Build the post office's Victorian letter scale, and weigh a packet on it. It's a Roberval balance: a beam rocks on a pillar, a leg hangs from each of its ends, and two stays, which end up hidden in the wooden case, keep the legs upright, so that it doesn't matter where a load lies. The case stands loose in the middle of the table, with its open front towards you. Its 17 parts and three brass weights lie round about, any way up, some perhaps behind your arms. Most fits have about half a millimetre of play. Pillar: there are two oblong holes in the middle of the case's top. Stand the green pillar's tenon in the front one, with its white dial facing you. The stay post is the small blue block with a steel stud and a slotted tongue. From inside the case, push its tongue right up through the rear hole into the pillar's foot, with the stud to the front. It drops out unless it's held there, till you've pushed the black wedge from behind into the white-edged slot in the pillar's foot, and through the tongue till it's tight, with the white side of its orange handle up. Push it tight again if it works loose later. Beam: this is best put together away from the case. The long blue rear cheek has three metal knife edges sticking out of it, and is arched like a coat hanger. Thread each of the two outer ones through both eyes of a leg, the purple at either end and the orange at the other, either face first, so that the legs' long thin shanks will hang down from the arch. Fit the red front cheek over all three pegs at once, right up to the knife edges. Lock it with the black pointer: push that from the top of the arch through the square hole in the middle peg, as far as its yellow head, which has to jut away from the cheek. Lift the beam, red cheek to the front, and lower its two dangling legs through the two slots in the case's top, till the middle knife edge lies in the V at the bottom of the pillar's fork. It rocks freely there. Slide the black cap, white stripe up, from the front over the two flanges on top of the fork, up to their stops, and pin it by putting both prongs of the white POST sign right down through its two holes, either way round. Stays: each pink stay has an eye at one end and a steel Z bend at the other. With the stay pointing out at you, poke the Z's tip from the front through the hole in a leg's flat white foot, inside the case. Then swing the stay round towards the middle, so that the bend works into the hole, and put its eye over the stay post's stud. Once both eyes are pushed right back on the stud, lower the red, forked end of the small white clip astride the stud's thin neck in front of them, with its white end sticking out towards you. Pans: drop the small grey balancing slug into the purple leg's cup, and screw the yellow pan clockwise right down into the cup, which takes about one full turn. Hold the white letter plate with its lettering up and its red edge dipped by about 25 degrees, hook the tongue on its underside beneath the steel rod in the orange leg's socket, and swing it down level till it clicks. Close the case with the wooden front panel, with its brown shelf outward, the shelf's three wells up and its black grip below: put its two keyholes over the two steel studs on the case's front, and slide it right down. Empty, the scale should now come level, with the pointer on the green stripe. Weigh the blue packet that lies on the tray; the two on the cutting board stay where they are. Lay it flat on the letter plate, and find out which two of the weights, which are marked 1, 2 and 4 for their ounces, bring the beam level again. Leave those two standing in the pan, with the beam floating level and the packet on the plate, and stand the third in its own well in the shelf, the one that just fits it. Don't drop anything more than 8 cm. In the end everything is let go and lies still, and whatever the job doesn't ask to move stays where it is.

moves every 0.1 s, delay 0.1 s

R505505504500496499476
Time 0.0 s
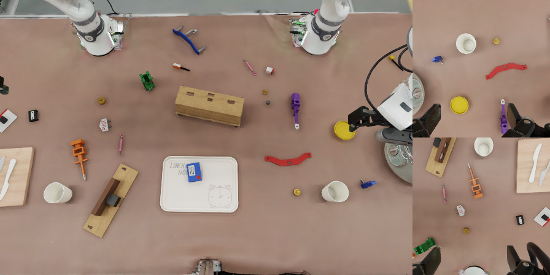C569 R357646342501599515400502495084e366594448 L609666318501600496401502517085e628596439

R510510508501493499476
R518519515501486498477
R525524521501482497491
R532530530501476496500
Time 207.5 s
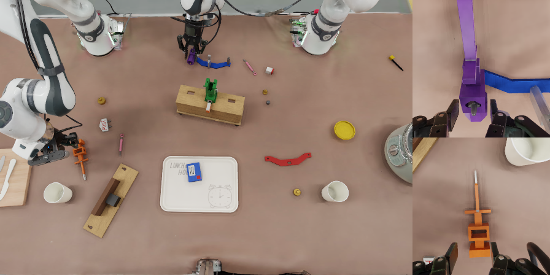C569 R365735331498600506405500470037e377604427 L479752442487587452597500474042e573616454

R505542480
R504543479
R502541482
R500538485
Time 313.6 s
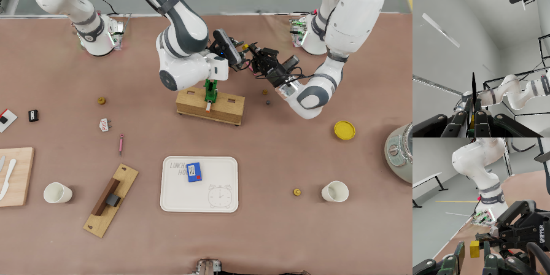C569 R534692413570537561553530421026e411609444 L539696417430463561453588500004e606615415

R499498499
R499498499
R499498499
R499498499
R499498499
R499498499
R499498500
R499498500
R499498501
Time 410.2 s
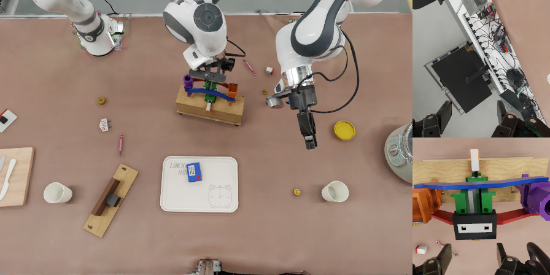C569 R507704398506597525402501521060e404605441 L576678310518529406545582534060e622593450

hold
hold
R500500500499501500474
R500500500499501500474
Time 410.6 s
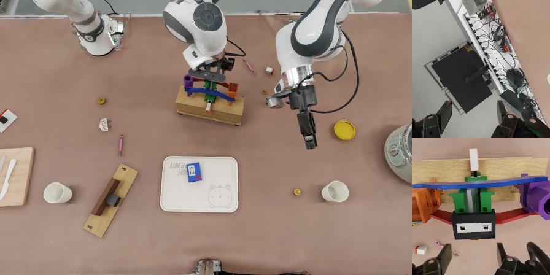C569 R506704398506597525402501522059e404605441 L576678310518529406545582534060e622593450

R500500501500500500475
R500500501500500500489
hold
hold
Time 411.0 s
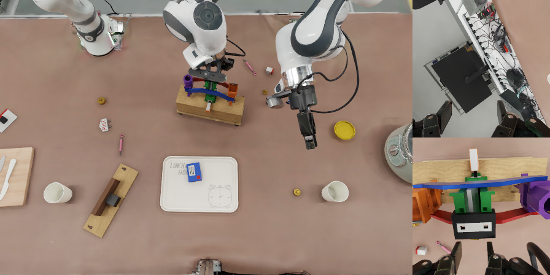C569 R506704398506597524402501522033e404605442 L576678310518529406545582534060e622593450

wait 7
R499500498
R499500495
R498500493
R498499491
R499499490
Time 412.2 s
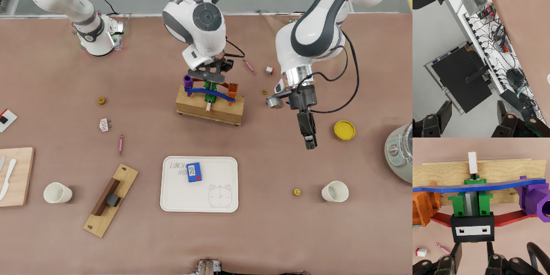C569 R506705397506597524403500523033e404605442 L576678310518529406545582534060e622593450

R499499490
R500499489
R501499488
R501499488
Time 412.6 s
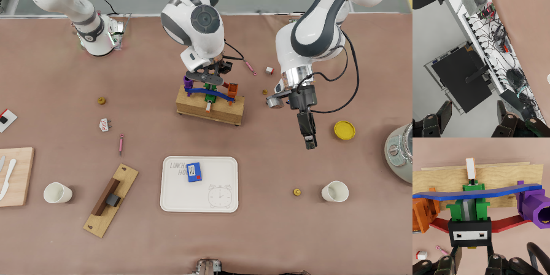C569 R505705395506597523403500524033e404605442 L576678310518529406545582534060e622593450

R501499487
R501499487501497500500
R501500487502497500500
R502500489502497500500
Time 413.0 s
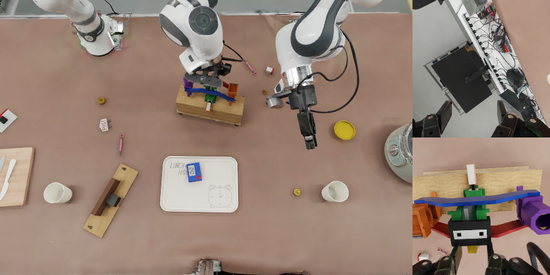C569 R504704392507597523403501524033e404605441 L576678310518529406545582534060e622593450

R502501491502497500500
R503502493502497500500
R503503494502498500500
R504503495502498500500
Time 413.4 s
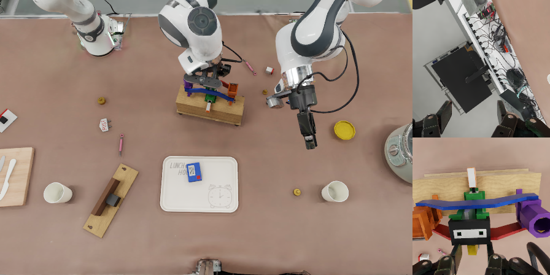C569 R504704391507597522403501524033e404605441 L576678310518529406545582534060e622593450

R504503496502498500500
R504503497502498500500
R504503498502498500500
R505503500502498500500
R505503502502498500500
R505503502502498500500
R505503502502498500500
R505503501502498500500
R505503501502498500500
R504503501502498500500
R504503500502498500500
R504503500
R504503500
R504503500
R504503500
R504503499
R504502497
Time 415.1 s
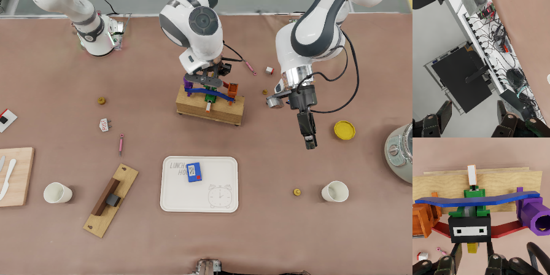C569 R504704392506597523403501523033e404606441 L576678310518529406545582534060e622593450

R503501497
R501500497
R500499498
R500498499
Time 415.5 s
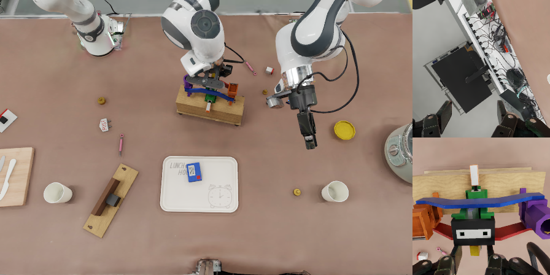C569 R505705392506597524402501522033e405606440 L576678310518529406545582534060e622593450

R500498500
R500498500
hold
hold
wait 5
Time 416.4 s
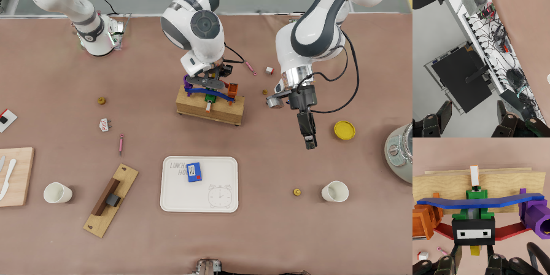C569 R505704391506597524402501522033e405606440 L576678310518529406545582534060e622593450

hold
R500500499
R499500497
R499500495
R499500494
R499500495
R500501497
R501501498
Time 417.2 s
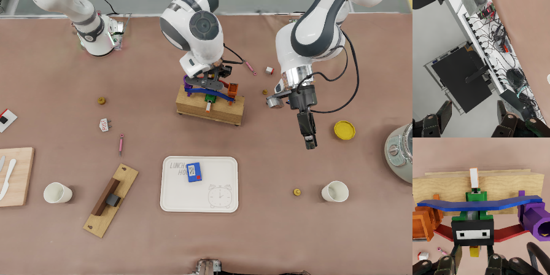C569 R504704390506597524402501522033e405607439 L576678310518529406545582534060e622593450

R501501498
R501501498
R501501499
R501501500
R502501501
R502501503
R502501505
R502502504
R502502504
R501502503
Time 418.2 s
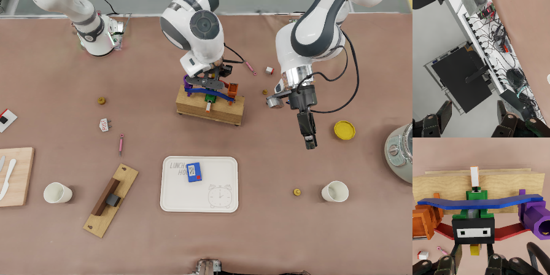C569 R505704391506597525402501522033e405607439 L576678310518529406545582534060e622593450

R501502502
R501502502
R501502502
R501502502
R501502502
R501502502
R501501502
R501501502
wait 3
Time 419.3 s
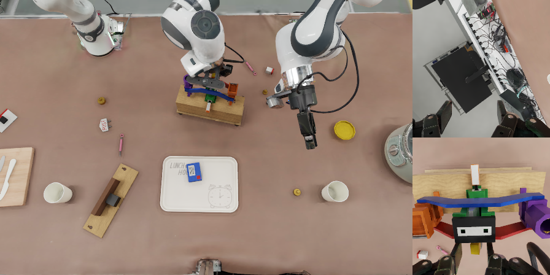C569 R505704392506597525402501521033e405607439 L576678310518529406545582534060e622593450

hold
R500495500500501500540
R500490501500501500540
R500483502499501501540
R499476503499500501528
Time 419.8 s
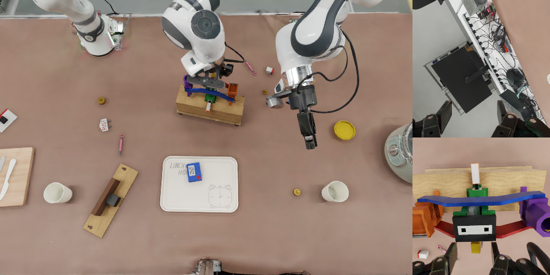C569 R506704392506597525402501522051e405607440 L576678310518529406545582534060e622593450

R490473502499496500517
R480473500499493500505
R464479494498486500500
R450486490498480499500
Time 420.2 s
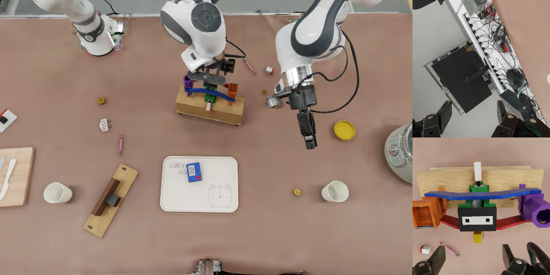C569 R505699392506597524402502519074e404605441 L576678310518529406545582534060e622593450

R434494486497474498500
R423498485496470498500
R416500485495468498500
R414501486494467498500
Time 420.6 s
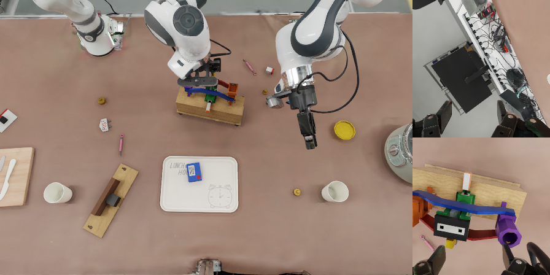C569 R491698388504597525400505495074e397601443 L576678310518529406545582534060e622593450

R414504485493466497500
R414506485493465497500
R415510485493465498500
R415512485492465498500
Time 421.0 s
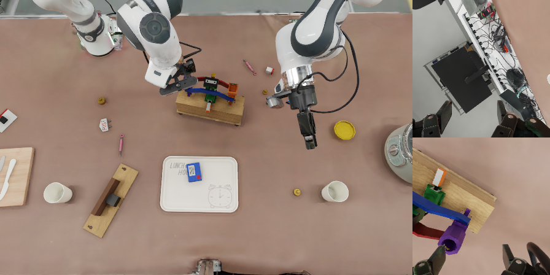C569 R469701383501597522408509462074e388596449 L576678310518529406545582534060e622593450

R416515485492465498500
R417517486493465498500
R417520486493465498500
R418523486493465498500
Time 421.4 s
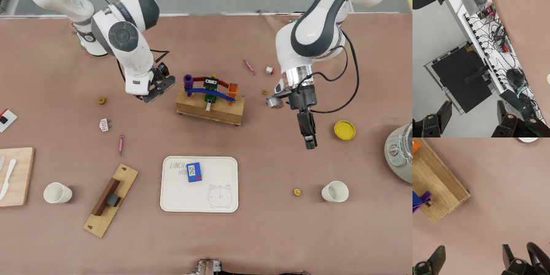C569 R445708377498599517429510430074e381593454 L576678310518529406545582534060e622593450

R419526486493465498500
R419528487493465498500
R421530488494466498500
R423531488494466498500
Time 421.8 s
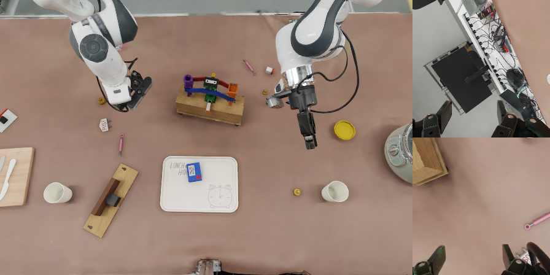C569 R426717372497599512452509413074e376592456 L576678310518529406545582534060e622593450

R425532488494466498500
R427533488494466498500
R433533489495468499500
R437533489495470499500
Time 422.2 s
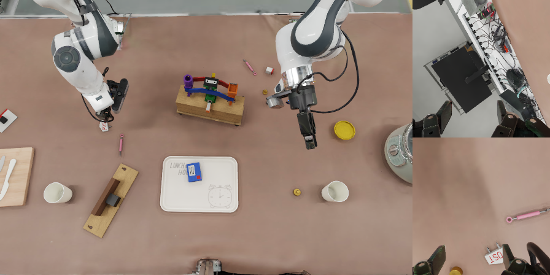C569 R404729368499600506482506402074e373592454 L576678310518529406545582534060e622593450

R445532489496473500500
R451531489497476501500
R460527491498479501500
R467524492498482500500
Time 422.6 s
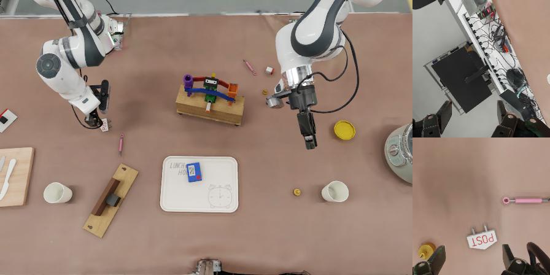C569 R388738365500600502507502400074e372593450 L576678310518529406545582534060e622593450

R476518493499486500500
R481514495499489500500
R489508497499492500500
R494504498500495500500
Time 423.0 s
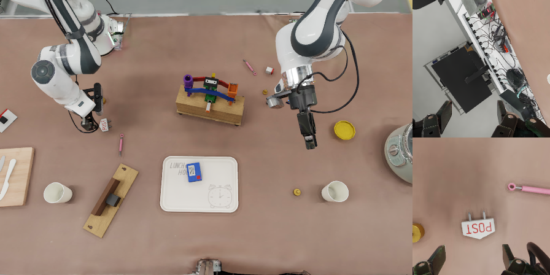C569 R381744363500600500519500402074e373595445 L576678310518529406545582534060e622593450

R496501499500496499500
R497500499500497499500
R497500499500497499500
R497500499500497500500
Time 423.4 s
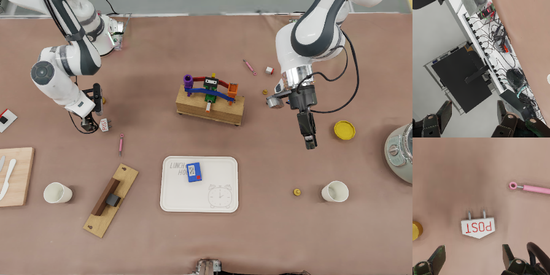C569 R381744363500600500520500402074e373595445 L576678310518529406545582534060e622593450

R496500499500497500500
R496500499500497500500
R496500499500497500500
R496500499500497500500
R496500499500497500500
R497500499
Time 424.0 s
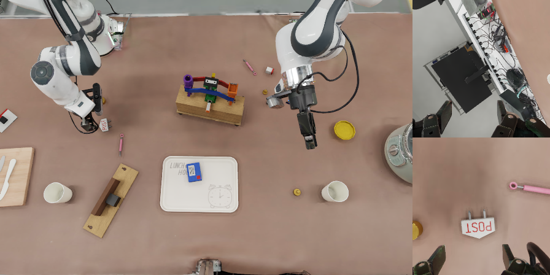C569 R380744363500600500521500402074e373595445 L576678310518529406545582534060e622593450

R498500499
hold
hold
hold
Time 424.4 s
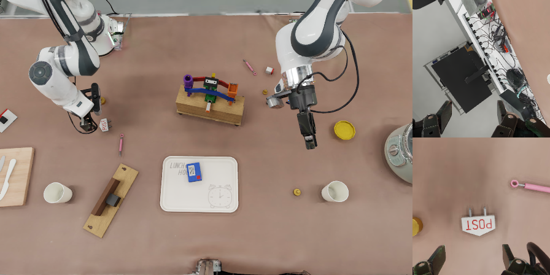C569 R379744363500600500523500403074e372595445 L576678310518529406545582534060e622593450

hold
hold
hold
hold
hold
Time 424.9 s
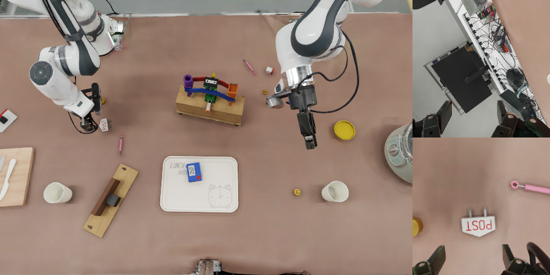C569 R380744363500600500523500403074e372595445 L576678310518529406545582534060e622593450

hold
R506506500500499500510
R512513501500498500510
R515520501500497500510
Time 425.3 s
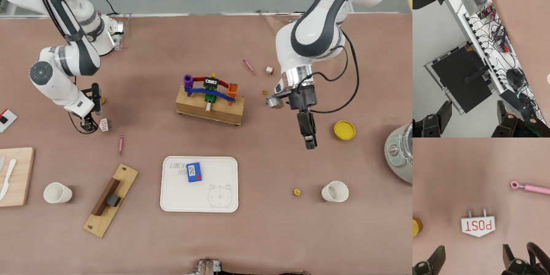C569 R380745363500600500523500403079e373595444 L576678310518529406545582534060e622593450

R515524502500497500500
R512522501500497500500
R508519500
R505515499
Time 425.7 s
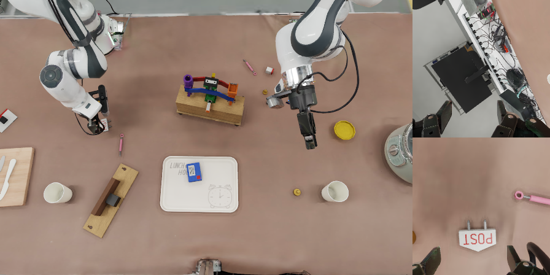C569 R384750364500600500526500403084e375597440 L576678310518529406545582534060e622593450

R503512499
R502511499
R502508499
R502508500
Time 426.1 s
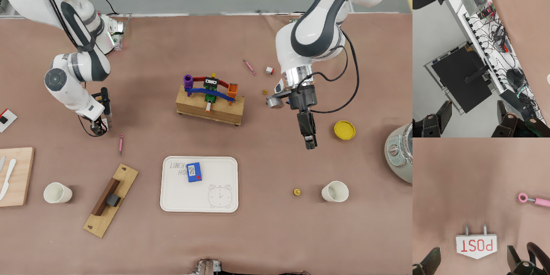C569 R385754364500600500526500404084e377599436 L576678310518529406545582534060e622593450

R502509499
R501509500
R501507499
R500504499
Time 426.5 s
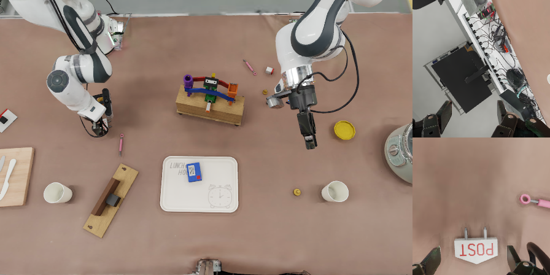C569 R385757364500600500526500404084e378600434 L576678310518529406545582534060e622593450

hold
hold
hold
hold
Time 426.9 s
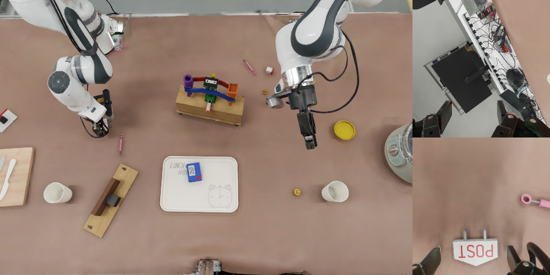C569 R385757363500600500526500404084e378600433 L576678310518529406545582534060e622593450

hold
R500502500
R500505500
R500507500
